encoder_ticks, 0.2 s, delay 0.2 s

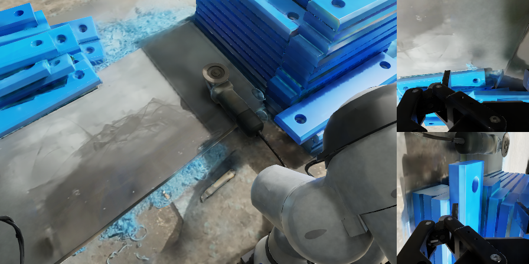R joints -67 -27 -35 -169 50 118 -47, 152 -547 178, 86 7 -50, 50 4 87, 70. L joints 2 -64 8 -162 4 125 8, 343 316 365, 46 -1 -89, 3 100 1, 88. Camera -86 37 937, 48 -29 -83, -52 -86 0
1288,1745,1647,131,2620,3392,1517,70,2067,1315,2134,208,2095,3466,2136,88

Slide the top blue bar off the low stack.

1326,1826,1591,143,2682,3351,1419,70,2067,1315,2134,208,2095,3466,2136,88
